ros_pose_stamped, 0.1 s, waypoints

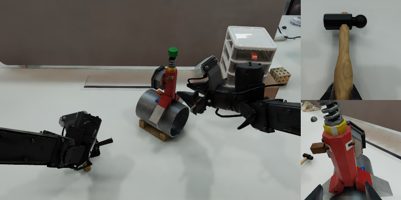R 513 -98 186, 62 75 -25, 76 -64 -3, 48. L 434 201 31, 69 20 -70, 31 -95 4, 20. Camera -43 1 606, 77 0 -63, 0 -100 0
right_pose: {position: {x: 0.5131, y: -0.0984, z: 0.1865}, orientation: {x: -0.721, y: -0.325, z: -0.549, w: 0.269}}
right_gripper: {position: 0.0483}
left_pose: {position: {x: 0.4341, y: 0.2007, z: 0.0313}, orientation: {x: -0.909, y: -0.151, z: -0.385, w: 0.044}}
left_gripper: {position: 0.0200}

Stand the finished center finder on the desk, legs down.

right_pose: {position: {x: 0.5126, y: -0.0991, z: 0.1865}, orientation: {x: -0.720, y: -0.327, z: -0.551, w: 0.269}}
right_gripper: {position: 0.0476}
left_pose: {position: {x: 0.4303, y: 0.2049, z: 0.0261}, orientation: {x: -0.911, y: -0.154, z: -0.377, w: 0.059}}
left_gripper: {position: 0.0000}
